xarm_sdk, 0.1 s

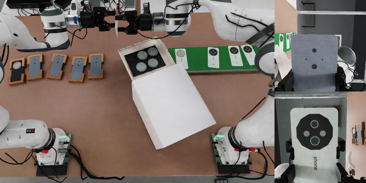R 526 111 400, -2 100 0, 0 0 -100, 73. L 556 119 400, 2 -100 -1, 1 -1 100, 73. Camera -76 3 1047, 35 2 -94, -1 -100 -2
right.set_servo_cartesian([526.1, 111.4, 400.0, -90.1, -0.1, 0.9])
right.set_gripper_position(695)
left.set_servo_cartesian([555.6, 118.6, 399.8, 90.4, 0.5, 1.1])
left.set_gripper_position(693)

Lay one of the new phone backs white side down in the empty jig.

right.set_servo_cartesian([526.2, 111.4, 400.2, -90.1, -0.1, 0.9])
right.set_gripper_position(602)
left.set_servo_cartesian([554.6, 116.6, 401.8, 90.1, 0.2, 1.1])
left.set_gripper_position(617)
